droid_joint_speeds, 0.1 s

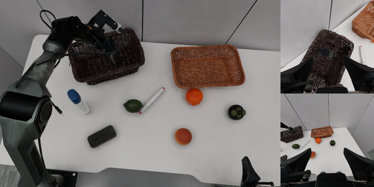R joints 1 1 -28 -1 59 7, 117 -302 280, 88 3 -48, -1 -100 -9, 100. L joints -6 122 -103 -20 52 39, 516 187 179, 40 -31 -86, -61 -79 0, 90. Camera 69 21 855, 35 3 -94, 9 -100 0

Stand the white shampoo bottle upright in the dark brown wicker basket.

[0.00, 0.00, 0.00, 0.00, 0.00, 0.00, 0.00, -0.18, -0.79, 0.62, 0.72, -0.02, -1.50, 0.16]
